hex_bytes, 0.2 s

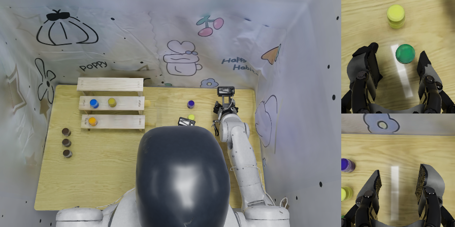R 241 1178 499, 0 64 76, 100 -1 1, 55. L 84 1238 378, 21 65 73, 96 0 -27, 55. Camera 1288, 0 93 36, 100 0 0

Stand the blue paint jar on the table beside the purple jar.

8008008008008008008C488A6596B98388027D18A7
